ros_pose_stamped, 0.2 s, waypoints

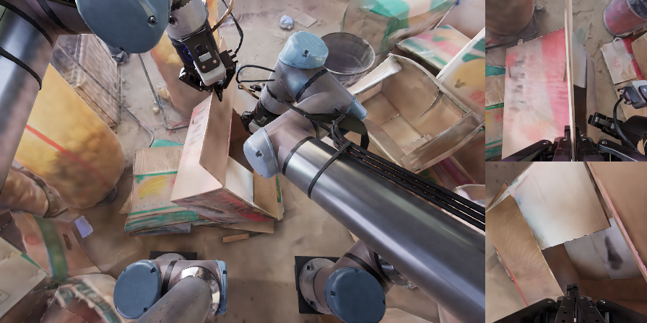R 403 -16 416, -1 26 -96, 48 85 23, 0. L 435 78 570, 0 -19 -98, -3 -98 19, 5. Camera 82 0 945, 42 3 -91, 3 -100 -1
right_pose: {position: {x: 0.4034, y: -0.0158, z: 0.4164}, orientation: {x: -0.246, y: -0.960, z: -0.128, w: 0.039}}
right_gripper: {position: 0.0002}
left_pose: {position: {x: 0.4350, y: 0.0777, z: 0.5703}, orientation: {x: 0.995, y: -0.015, z: 0.002, w: 0.095}}
left_gripper: {position: 0.0046}

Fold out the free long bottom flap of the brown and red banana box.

right_pose: {position: {x: 0.4036, y: -0.0095, z: 0.4147}, orientation: {x: -0.242, y: -0.962, z: -0.123, w: 0.038}}
right_gripper: {position: 0.0000}
left_pose: {position: {x: 0.4350, y: 0.0778, z: 0.5704}, orientation: {x: 0.995, y: -0.015, z: 0.003, w: 0.095}}
left_gripper: {position: 0.0000}
